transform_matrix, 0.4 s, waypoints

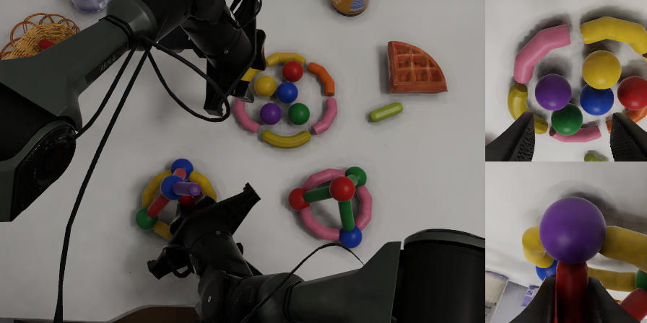R 220 83 49, 68 30 -67, -59 77 -25, 17. L 393 6 91, 1 -33 -94, 95 -30 12, 45. Camera -2 4 805, 36 1 -93, 2 -100 -1
right matrix: -0.437 -0.591 0.678 0.220 -0.565 0.767 0.305 0.083 -0.700 -0.250 -0.669 0.049; gripper: 0.017
left matrix: 0.324 0.946 0.010 0.393 0.895 -0.303 -0.328 0.006 -0.307 0.115 -0.945 0.091; gripper: 0.045

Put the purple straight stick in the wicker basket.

right matrix: -0.439 -0.591 0.677 0.222 -0.566 0.767 0.303 0.081 -0.698 -0.250 -0.671 0.048; gripper: 0.005
left matrix: 0.463 0.886 0.016 0.262 0.881 -0.458 -0.120 0.065 -0.099 0.070 -0.993 0.186; gripper: 0.046
